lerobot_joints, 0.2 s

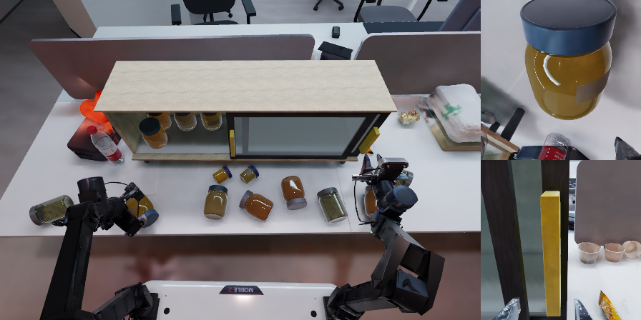R joints -30 92 39 55 -29 1, 437 -447 212, 100 1 1, 1 -100 0, 37. L joints 20 70 57 -48 7 154, 291 384 138, 45 3 -89, -63 72 -30, 88. Camera 6 -15 891, 52 2 -85, 2 -100 -1
{"right_j1.pos": -29.6, "right_j2.pos": 91.8, "right_j3.pos": 39.2, "right_j4.pos": 55.3, "right_j5.pos": -29.2, "right_j6.pos": 0.6, "right_grip.pos": 41, "left_j1.pos": 20.1, "left_j2.pos": 69.8, "left_j3.pos": 56.9, "left_j4.pos": -48.2, "left_j5.pos": 7.5, "left_j6.pos": 153.8, "left_grip.pos": 99}

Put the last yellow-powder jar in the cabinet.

{"right_j1.pos": -29.6, "right_j2.pos": 91.8, "right_j3.pos": 39.2, "right_j4.pos": 55.3, "right_j5.pos": -29.2, "right_j6.pos": 0.6, "right_grip.pos": 41, "left_j1.pos": 19.9, "left_j2.pos": 70.8, "left_j3.pos": 55.6, "left_j4.pos": -51.8, "left_j5.pos": 7.7, "left_j6.pos": 154.1, "left_grip.pos": 100}
